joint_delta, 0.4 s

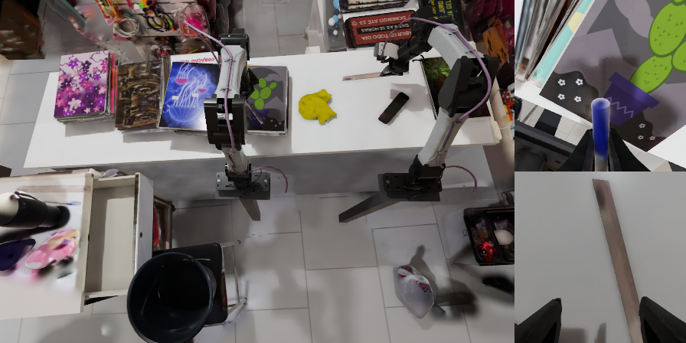R joints 3 120 99 -60 -22 -79, 433 -226 109, 12 37 -92, 99 -13 8, 51. L joints -2 93 82 -83 1 -35, 270 299 175, -7 -1 -100, 56 -83 -3, 8. Camera -250 195 1048, 27 6 -96, 2 -100 -5

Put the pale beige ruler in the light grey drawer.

R467633684366509362501 L619464476479465663493
